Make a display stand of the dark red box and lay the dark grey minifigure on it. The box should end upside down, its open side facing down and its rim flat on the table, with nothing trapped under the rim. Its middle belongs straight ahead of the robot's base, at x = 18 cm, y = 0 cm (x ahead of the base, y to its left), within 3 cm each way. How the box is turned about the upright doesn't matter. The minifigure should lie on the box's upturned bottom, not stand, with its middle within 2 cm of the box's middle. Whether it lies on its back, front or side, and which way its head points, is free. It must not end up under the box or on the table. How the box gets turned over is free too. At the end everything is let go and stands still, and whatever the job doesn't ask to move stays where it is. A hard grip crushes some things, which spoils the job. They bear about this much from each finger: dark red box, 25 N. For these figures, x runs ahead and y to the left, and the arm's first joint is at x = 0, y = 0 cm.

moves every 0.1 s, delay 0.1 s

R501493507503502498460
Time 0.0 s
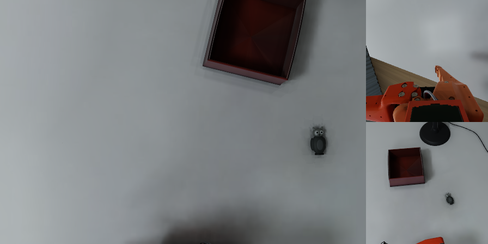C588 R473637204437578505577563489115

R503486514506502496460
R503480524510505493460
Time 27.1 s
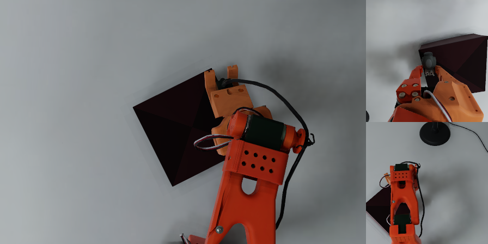C588 R523636248499600498404498472020

R477501505503490500490
R481500504502492500490
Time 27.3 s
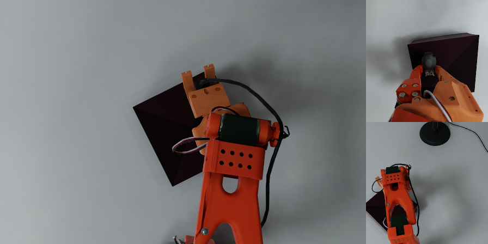C588 R518637249499600498406498465020

R485499503502494500490
R490502503502495500490
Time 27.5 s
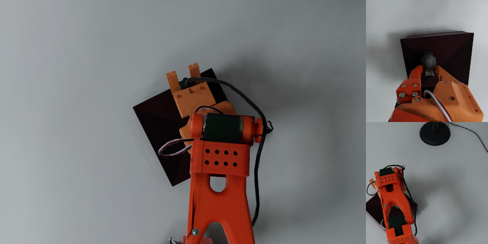C588 R515637250499600499408499461020

R493505502502497500490
R494505502
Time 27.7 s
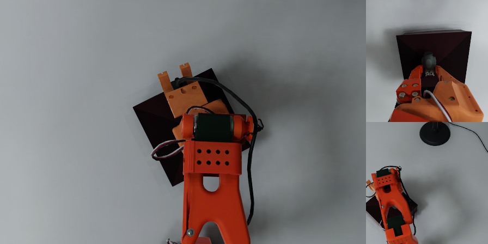C588 R514638250499600500408499460020

R495505502501498500490
R495505502
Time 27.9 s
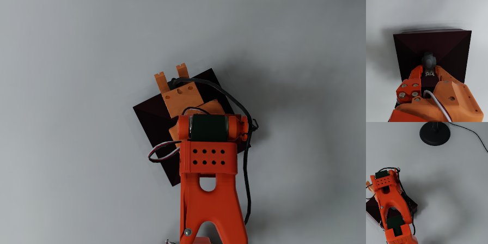C588 R513639250499600500409499459020

R495506501500497500490
R496504501
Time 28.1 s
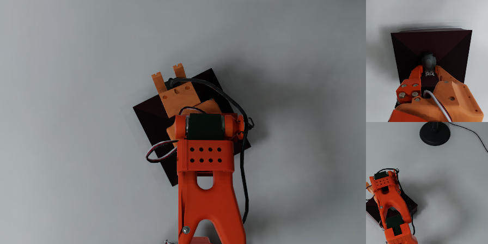C588 R512640250499600500409499458020

R498501501
R498500501
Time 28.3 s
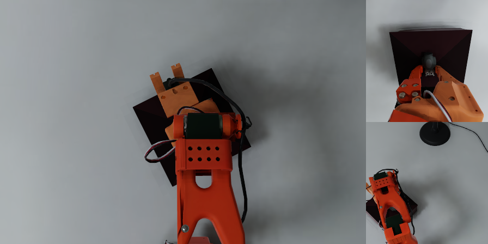C588 R512640250499600500409499458020

R498500501
hold
R498500501
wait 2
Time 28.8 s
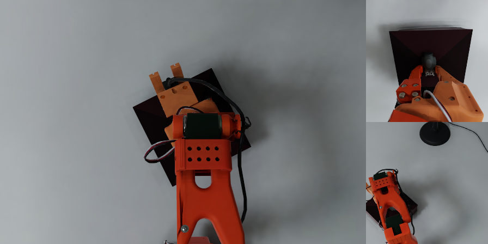C588 R512640251499600501409499458020

hold
R499500500500500500515
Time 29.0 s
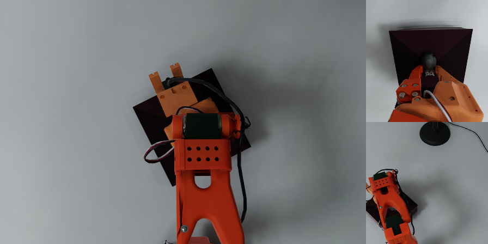C588 R512640251499600501409499458020

R500500500500500500515
R500500500500500500512
